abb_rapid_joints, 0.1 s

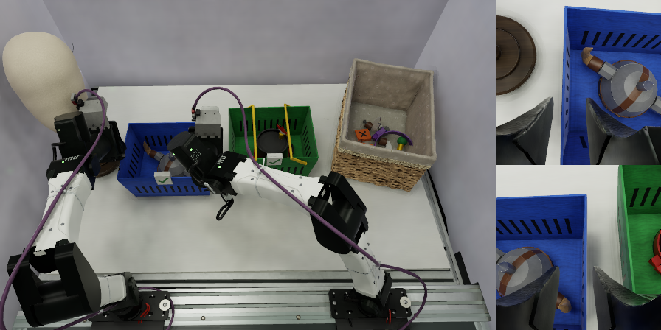R joints 59 121 103 -19 50 35, 381 112 186, 92 6 -38, 3 -100 -8, 32. L joints 13 74 57 -17 13 2, 377 353 188, 83 -3 -55, 2 -100 9, 31. Camera -162 3 941, 53 0 -85, -1 -100 0
T_ROB_R: MoveAbsJ [59.2,120.9,102.8,-18.6,50.3,34.7], vmax, fine, tool0;
T_ROB_R: g_MoveTo 31.9;
T_ROB_L: MoveAbsJ [12.6,74.2,56.7,-17.1,13.0,1.7], vmax, fine, tool0;
T_ROB_L: g_MoveTo 30.8;

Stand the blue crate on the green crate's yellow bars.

T_ROB_R: MoveAbsJ [59.2,121.3,102.1,-19.0,51.3,35.3], vmax, fine, tool0;
T_ROB_R: g_MoveTo 32.0;
T_ROB_L: MoveAbsJ [13.3,75.1,55.3,-16.3,14.2,2.9], vmax, fine, tool0;
T_ROB_L: g_MoveTo 31.8;
